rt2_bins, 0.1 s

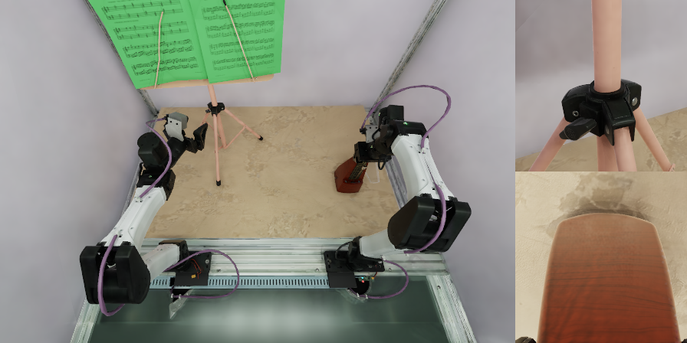R 327 -345 182, 32 -2 -95, 1 -100 2, 47. L 383 236 308, 91 -41 -3, -41 -91 1, 70. Camera -111 26 845, 50 1 -87, 0 -100 -1

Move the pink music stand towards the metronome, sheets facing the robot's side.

0 128 128 128 128 128 128 147 128 128 128 128 128 128 50
